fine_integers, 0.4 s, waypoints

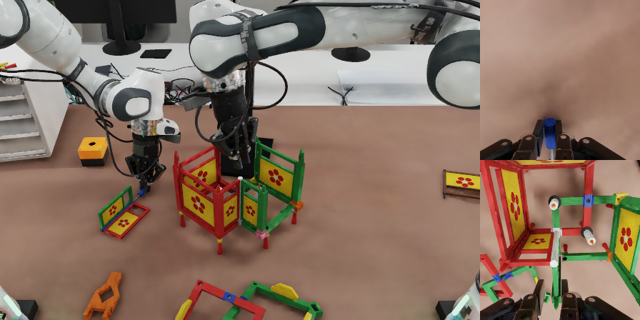R 267 -13 255, -20 -20 -96, 72 -70 0, 19. L 456 273 18, -21 11 -97, -45 -89 0, 14. Camera -502 0 817, 81 -1 -59, 0 -100 1
26745,-1349,25505,27656,11701,-4029,1946,45620,27342,1828,-29828,7131,3605,1400

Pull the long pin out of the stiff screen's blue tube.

26750,-1353,25507,27653,11703,-4028,1885,55060,22719,1733,-29780,7192,3679,42
